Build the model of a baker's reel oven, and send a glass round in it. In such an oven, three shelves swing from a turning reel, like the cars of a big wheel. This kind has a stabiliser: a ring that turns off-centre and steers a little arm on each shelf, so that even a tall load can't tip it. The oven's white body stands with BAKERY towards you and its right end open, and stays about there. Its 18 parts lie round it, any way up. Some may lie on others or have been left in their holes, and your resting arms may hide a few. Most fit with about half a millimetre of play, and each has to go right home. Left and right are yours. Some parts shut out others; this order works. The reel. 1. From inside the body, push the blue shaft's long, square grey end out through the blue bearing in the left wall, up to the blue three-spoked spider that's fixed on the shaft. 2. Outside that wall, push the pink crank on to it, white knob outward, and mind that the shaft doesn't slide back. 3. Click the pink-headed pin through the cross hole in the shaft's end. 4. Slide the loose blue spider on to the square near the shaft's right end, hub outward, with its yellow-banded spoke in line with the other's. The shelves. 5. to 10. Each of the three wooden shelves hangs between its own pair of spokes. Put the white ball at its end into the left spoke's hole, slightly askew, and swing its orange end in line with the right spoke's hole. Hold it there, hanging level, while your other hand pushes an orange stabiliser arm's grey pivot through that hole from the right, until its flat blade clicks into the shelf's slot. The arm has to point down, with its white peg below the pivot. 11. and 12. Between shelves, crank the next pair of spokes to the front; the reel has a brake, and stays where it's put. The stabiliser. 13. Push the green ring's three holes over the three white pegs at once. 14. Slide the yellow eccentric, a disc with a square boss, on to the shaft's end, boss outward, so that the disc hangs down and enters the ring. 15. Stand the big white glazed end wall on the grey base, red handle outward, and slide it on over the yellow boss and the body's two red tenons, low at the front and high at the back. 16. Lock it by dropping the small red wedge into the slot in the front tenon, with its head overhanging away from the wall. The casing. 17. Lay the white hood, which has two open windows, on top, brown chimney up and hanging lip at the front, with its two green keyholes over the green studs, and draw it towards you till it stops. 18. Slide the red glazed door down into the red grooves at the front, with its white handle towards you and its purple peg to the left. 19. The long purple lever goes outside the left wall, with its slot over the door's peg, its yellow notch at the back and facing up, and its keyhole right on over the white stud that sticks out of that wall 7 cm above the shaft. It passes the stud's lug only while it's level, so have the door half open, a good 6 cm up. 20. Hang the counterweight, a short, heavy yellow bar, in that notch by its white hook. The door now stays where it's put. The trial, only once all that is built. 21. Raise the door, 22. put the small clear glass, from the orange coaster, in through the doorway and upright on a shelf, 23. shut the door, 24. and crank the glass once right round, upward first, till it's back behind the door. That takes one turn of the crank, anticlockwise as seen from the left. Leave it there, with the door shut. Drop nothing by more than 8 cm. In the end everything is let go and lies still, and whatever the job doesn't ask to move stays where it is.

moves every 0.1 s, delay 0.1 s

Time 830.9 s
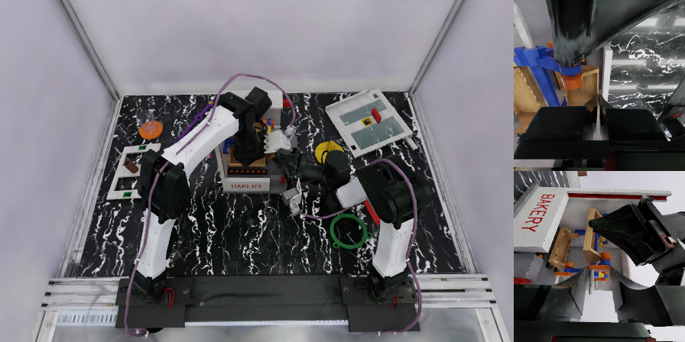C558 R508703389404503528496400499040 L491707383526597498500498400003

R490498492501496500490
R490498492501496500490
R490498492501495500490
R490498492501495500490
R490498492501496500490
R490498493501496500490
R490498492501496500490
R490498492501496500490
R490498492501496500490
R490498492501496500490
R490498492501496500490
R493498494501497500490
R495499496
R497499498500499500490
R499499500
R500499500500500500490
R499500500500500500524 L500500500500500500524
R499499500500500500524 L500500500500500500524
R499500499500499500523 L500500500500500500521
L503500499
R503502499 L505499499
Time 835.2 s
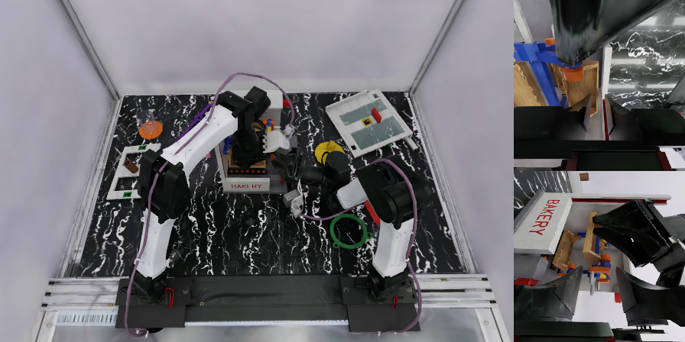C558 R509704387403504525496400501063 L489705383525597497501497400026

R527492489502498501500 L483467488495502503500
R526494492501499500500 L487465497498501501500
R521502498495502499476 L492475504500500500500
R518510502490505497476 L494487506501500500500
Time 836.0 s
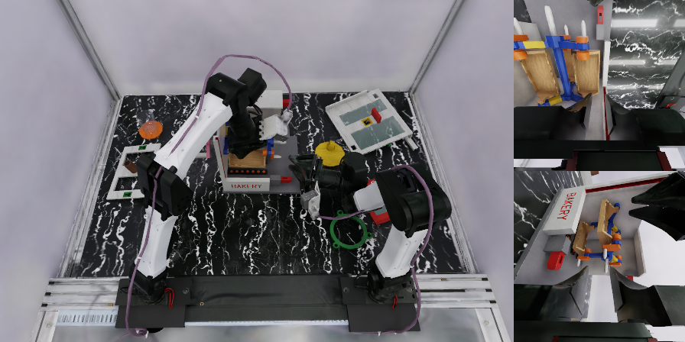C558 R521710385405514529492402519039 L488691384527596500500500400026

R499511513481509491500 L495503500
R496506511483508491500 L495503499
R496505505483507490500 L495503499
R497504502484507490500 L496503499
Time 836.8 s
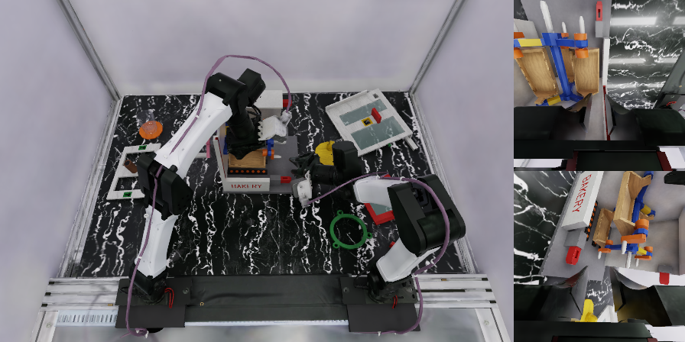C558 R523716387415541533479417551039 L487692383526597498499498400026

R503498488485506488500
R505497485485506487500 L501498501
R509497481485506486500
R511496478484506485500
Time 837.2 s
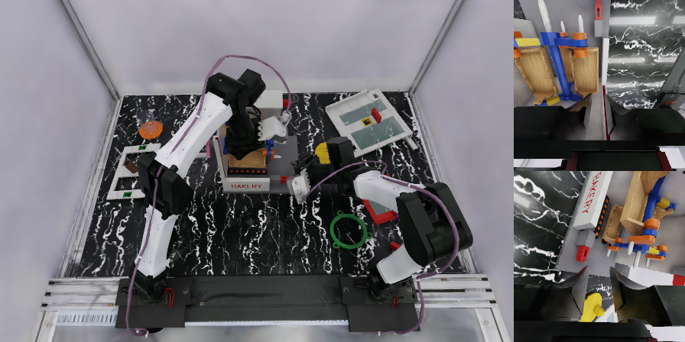C558 R524716383422555530473428563039 L487692383525597498499498400026

R515495472483506483500
R519495467482506482500
R523493461482506480500
R526492458482507479500
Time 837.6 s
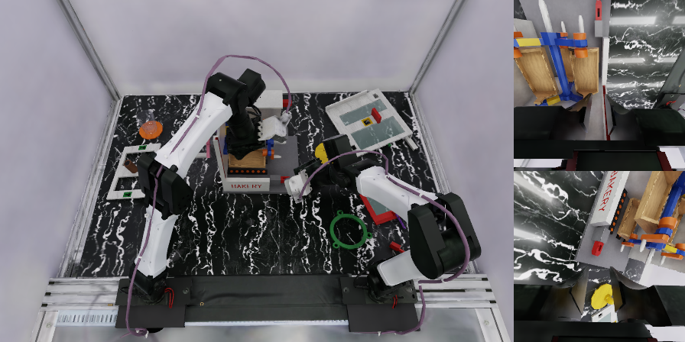C558 R528715376433570524467443575039 L487692383525597498499498400026

R527490456483507478500
R528488455484508478500
R530489457486508478500
R530489458487509478500
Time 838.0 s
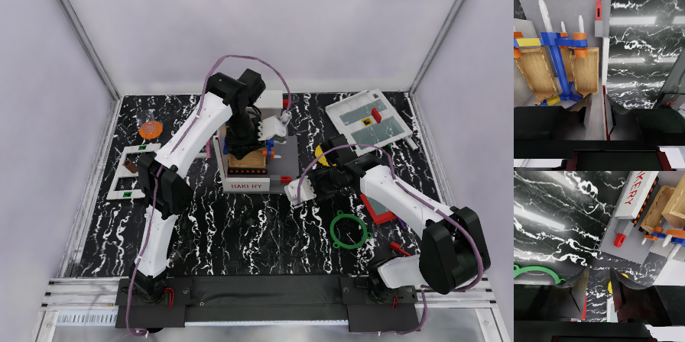C558 R535713364450585516462462584039 L487692383525597498499498400026

R530493461489511479500
R530495464491512479500
R529501467493512479500
R529505469495513478500
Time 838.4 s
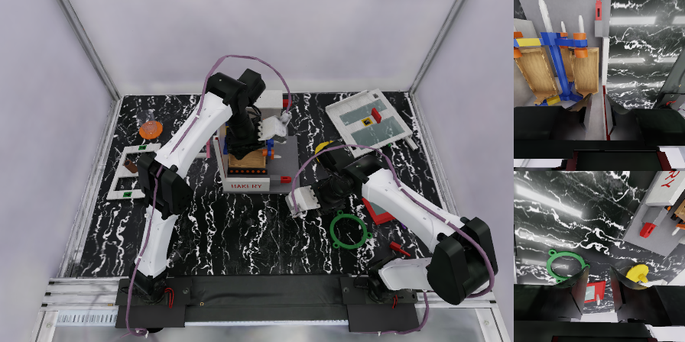C558 R543712353468594510463478590039 L487692383525597498499498400026

R529510469496512477500
R532515466495511477500
R535517465495509476500
R535515467496508476500
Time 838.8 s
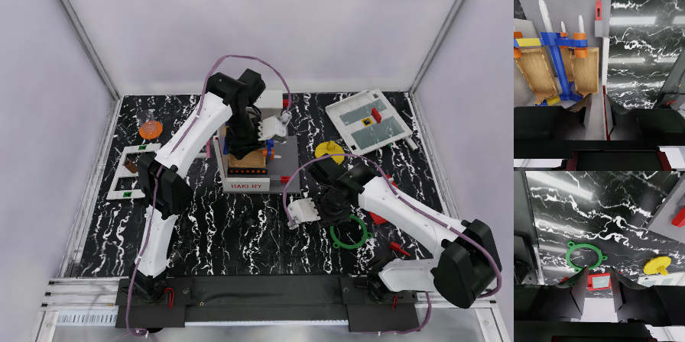C558 R549715344487599507468489594039 L487692383525597498499498400026

R526508476498505482500
R525505480500504483500
R525503483501504484500
R525503483501503484500
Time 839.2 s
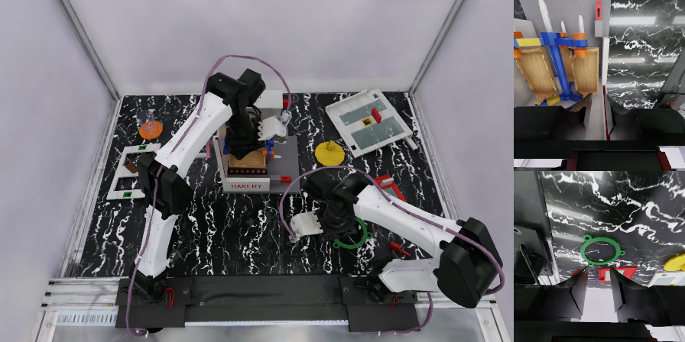C558 R555719337503600505471496596039 L487692383525597498499498400026

R522502486501502487500
R520500488501501488500
R518499490501500489500
R517498490501500489500
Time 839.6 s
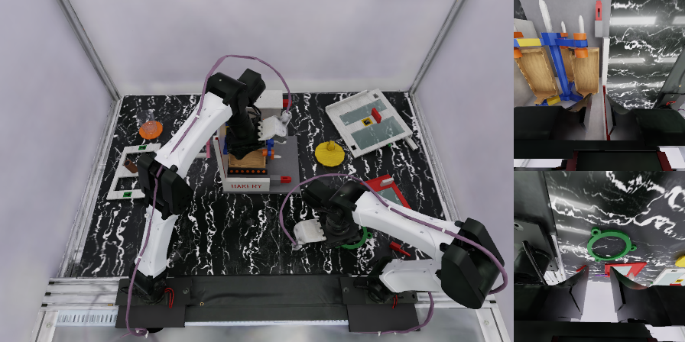C558 R559720334513599506473498596039 L487692383526597498499498400026

R516499491501499489500
R516499491501499489500
R516499491501499490500
R516498492501499490500
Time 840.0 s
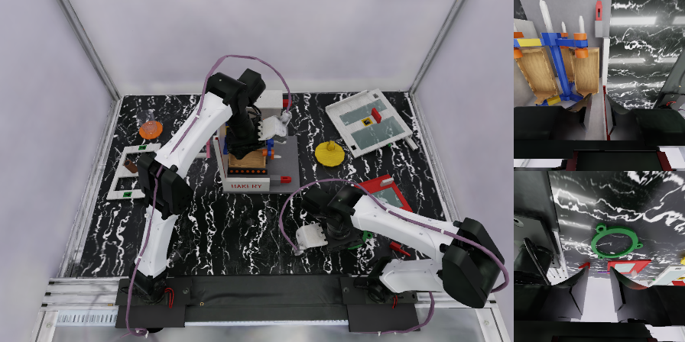C558 R562721332519598507472499596039 L487692384526597498499498400026

R514497494501500492500
R511496496501499493500
R509496497500499494500
R509497497500499495500
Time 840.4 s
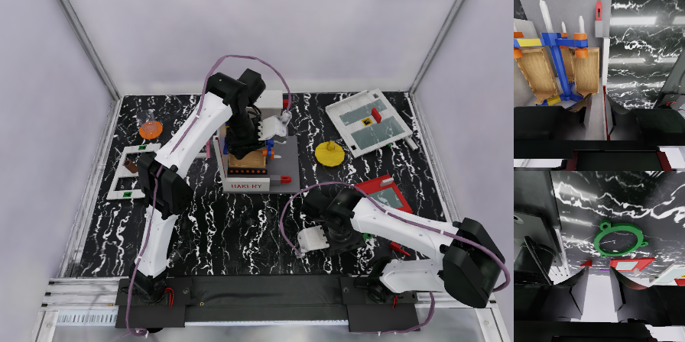C558 R563721331522597507473499596039 L487692384526597498499498400026

R508497497500499495500
R508497497500499495500
R507497498500499495500
R505498498500499497500
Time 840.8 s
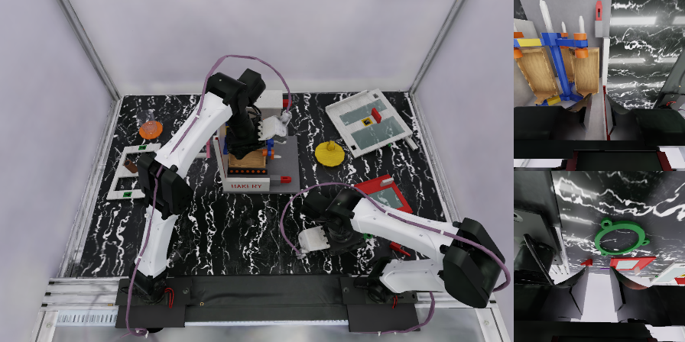C558 R564721330524597507473499596039 L487692384526597498499498400026

R504499499
hold
hold
hold
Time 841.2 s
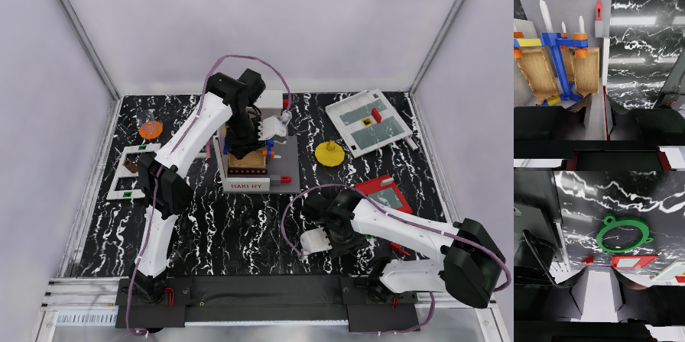C558 R566720330526596507472500596039 L487692384526597498499498400026

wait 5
R496514504501499502500
R494526507503499504500
R492532510504499505500
R493531510503499504500
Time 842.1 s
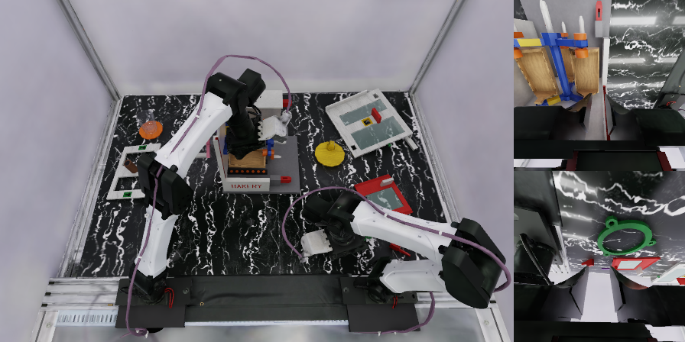C558 R567724329526596508472500596039 L487692384526597498499498400026

R493526510503499503500
R495522508502500502500
R497519507
R498515507
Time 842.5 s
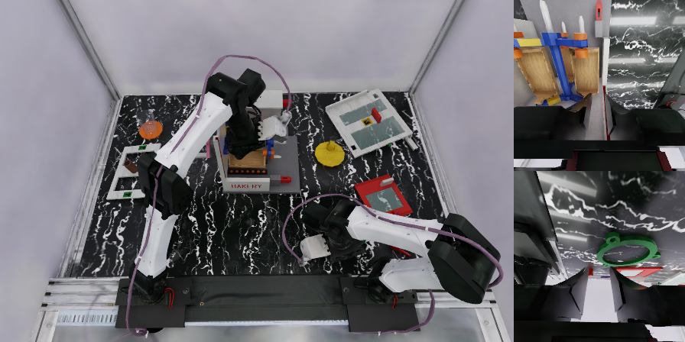C558 R567732330526596508471500596039 L487692384526597498499498400026

R498511507
R499509505501500501500
R499509504500500500500
R501510503
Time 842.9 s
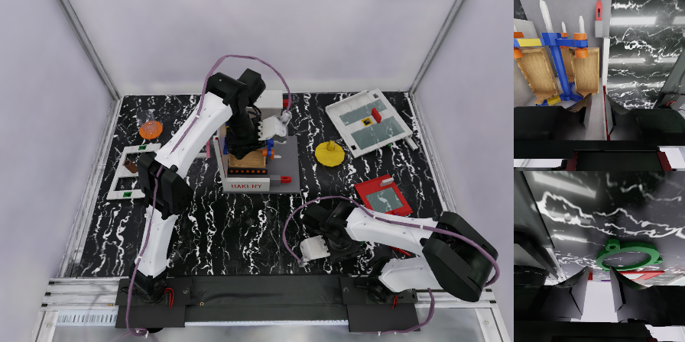C558 R567734330525597509472499596039 L487692384526597498499498400026

R503511502499500499500
R502509503
R500506504
R498504504
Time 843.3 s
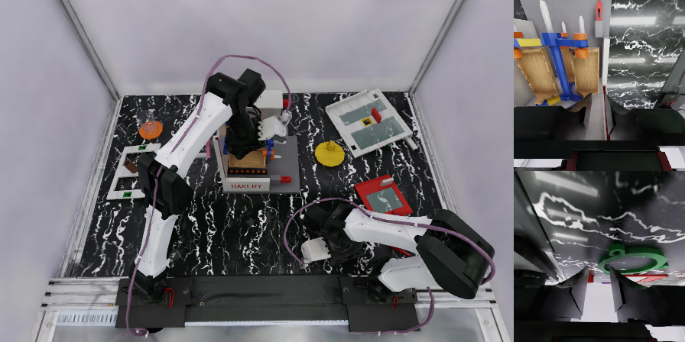C558 R568737329526596507472500596039 L487692384526597498499498400026

R498503504
R499503504
R499502503
R499502503
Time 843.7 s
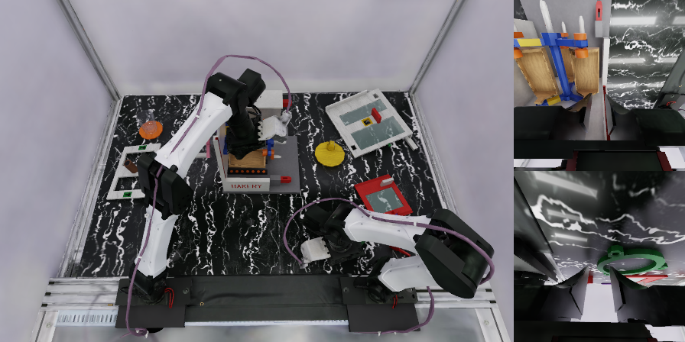C558 R568737330526596508471500596039 L487692384526597498499498400026

R499501502
hold
hold
hold
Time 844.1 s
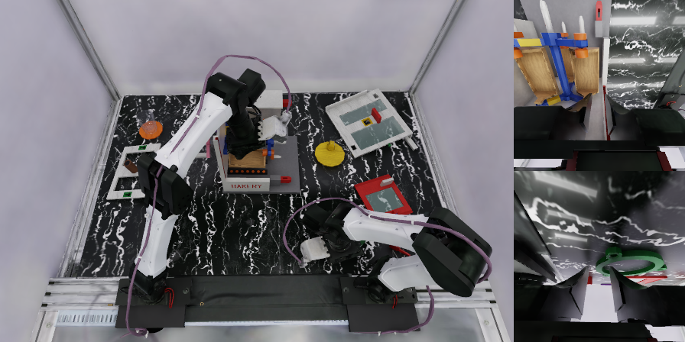C558 R567738330526596508471500596039 L487692384526597498499498400026

hold
R500500500500500500461
R500500500500500500461
R500500500500500500474
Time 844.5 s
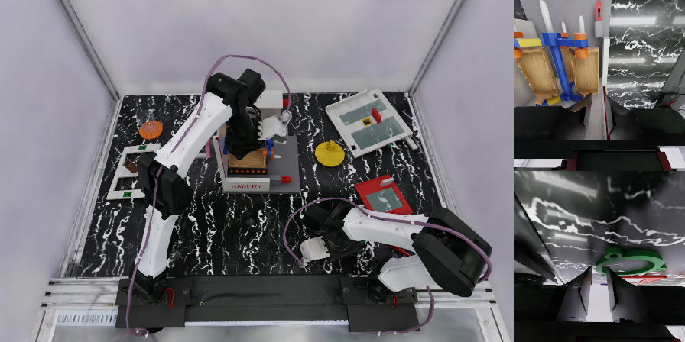C558 R567738330526596508471500596019 L487692384526597498499498400026

R500500500500500500489
R500500500500500500489
R500500500500500500489
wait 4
R501490496497500499490 L505495488501492499500
R502480491495500499490 L510490477502484499500
R495476493494501503490 L510486466503479498500
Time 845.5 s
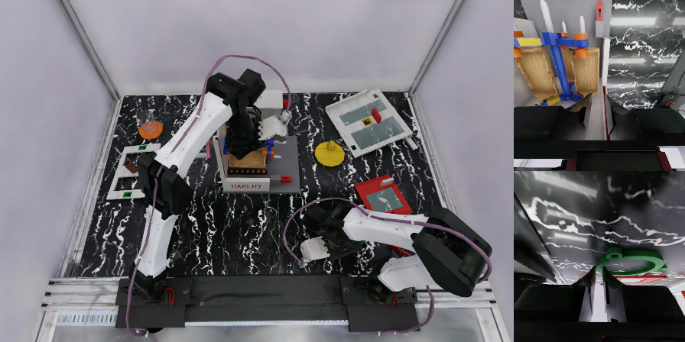C558 R568737330526596507471501596012 L487693383525597498503497400026

R486475496495501509490 L512478458505479497500
R471483504496503517490 L507476456506482496500
R461492509497504522490 L501479458505484497500
R466496508497503519490 L498488472503488498500
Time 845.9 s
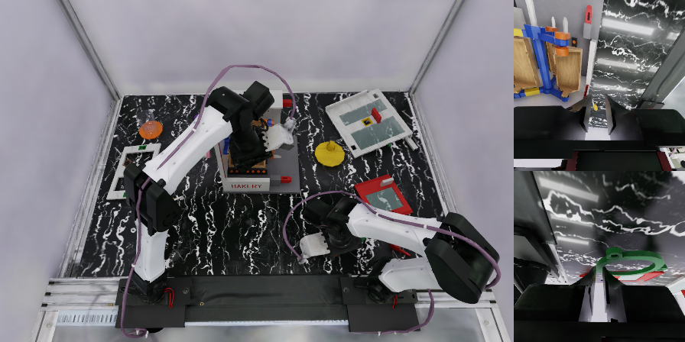C558 R565732330520598504473501596012 L490688370525597504518500402026

R460495514498503522490 L488488478503487499500
R454493519499504525490 L479487481503486498500
R459492518500503522490 L480489484502488499500
R455488523501503524490 L474485488503486497500
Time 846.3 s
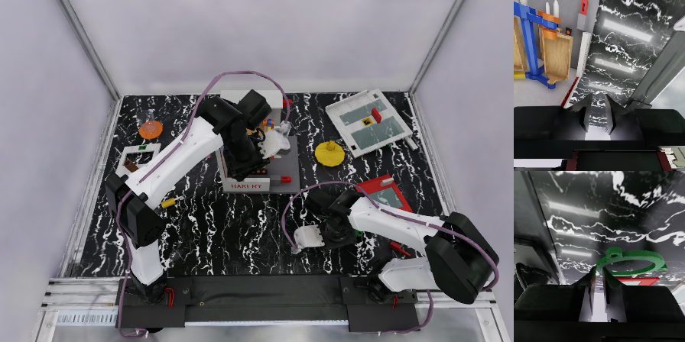C558 R558732333506600501478500598012 L486685362525597509529501404026

R454485525501503526490 L469484494502484496500
R460486523501502523490 L472493496500487498500
R457482528503502525490 L467494501500484498500
R455479529503501526490 L464496502499483498500
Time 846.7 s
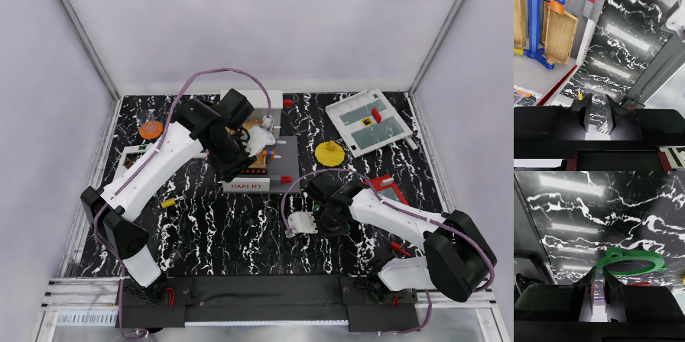C558 R551730339489599502484496599012 L479680360527595515540502409026

R459479527503500524490 L468499500499485499500
R457475532505500526490 L465498502499484498500
R457472534506499527490 L465498501499483497500
R460473532506499525490 L467500501499484498500
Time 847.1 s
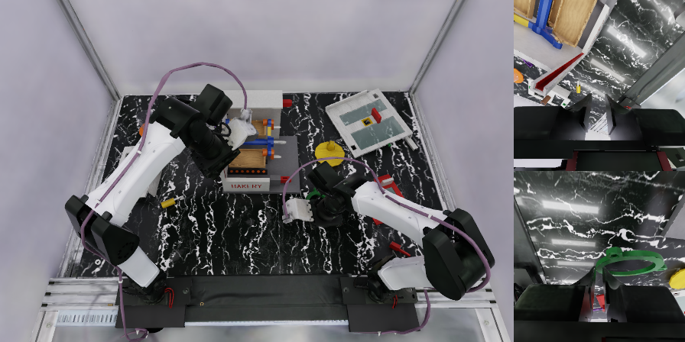C558 R544727345473596504489492599012 L469679361526595518554501416026

R459468537508498526490 L465500501498483497500
R458465539509498527490 L467500500498483497500
R461465537509497526490 L470501499498485497500
R461462541511497527490 L469502497498484496500
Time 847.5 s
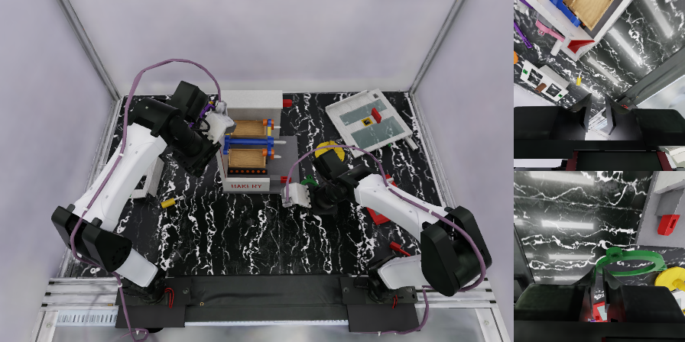C558 R538722353457590509493487599012 L458678362524594523568500427026

R462459542512495527490 L470502494498484496500
R464460539512495526490 L473502494498485496500
R465458543514494526490 L472502494498483495500
R465456544516494527490 L471503493498482495500
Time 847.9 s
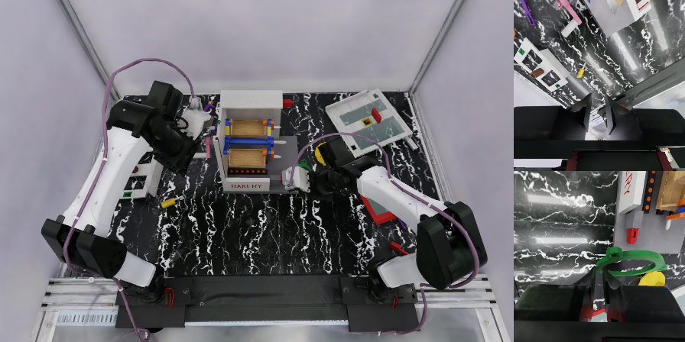C558 R532717363443581515497480598012 L448678362522594527580499440026

R468459540515493524490 L475504493497485495500
R471458544516493525490 L471504491498483495500
R473458547517493525490 L468504489498481495500
R477463548517493525490 L463506485498477495500
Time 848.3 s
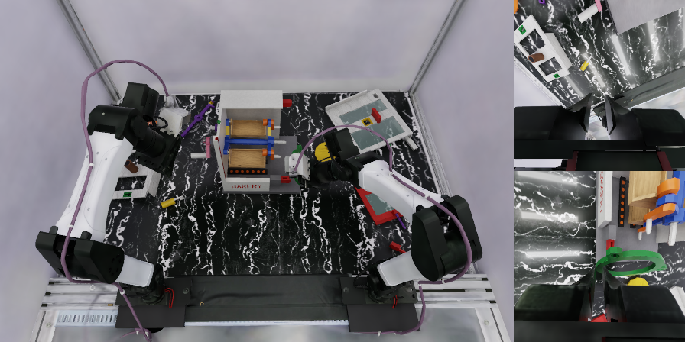C558 R528713373431570521501473596012 L438678361519594529589496455026

R480468546517493523490 L461504484499476495500
R480472539517492521490 L464505481499476494500
R480474535517491520490 L466506480499476494500
R478474531519489521490 L472507480499478494500
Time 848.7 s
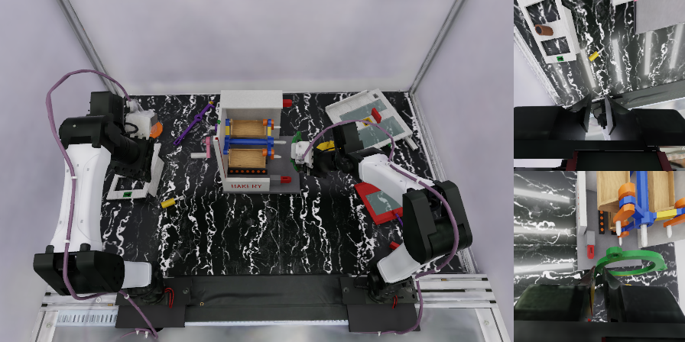C558 R527712384423558526506466594012 L424679357513593534598493480026

R478474528520487521490 L476507481499480494500
R478476522521486520490 L488506487499488495500
R479478516521485519490 L496505493499494496500
R481483509519485518490 L504505497499499497500
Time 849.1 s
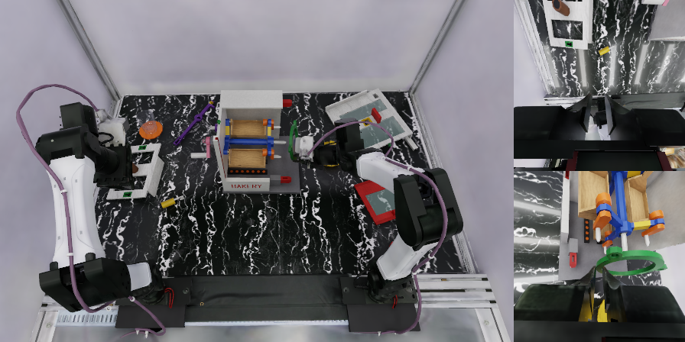C558 R524712393414544528507456589012 L415679352508592537600491501026

R484486505518485516490 L505505497498500497500
R487490502516486515490 L505505497498500497500
R489492499515487514490 L505505497498500497500
R491496497513488513490 L505504497
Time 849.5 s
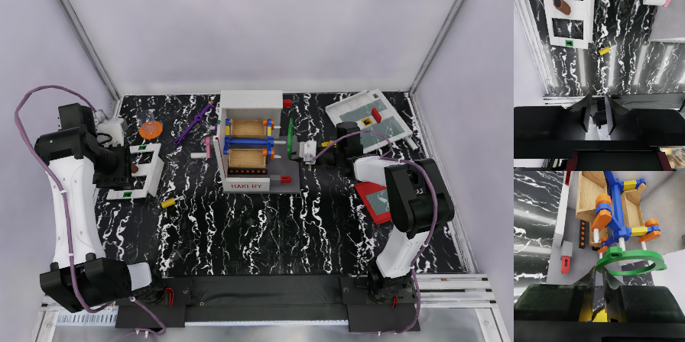C558 R522714395408532525505448585012 L415680352509593537600490502026

R493498495511488511490 L503503498
R494494495509490509490 L502501499
R493493495506492508490
R492492494505493506490
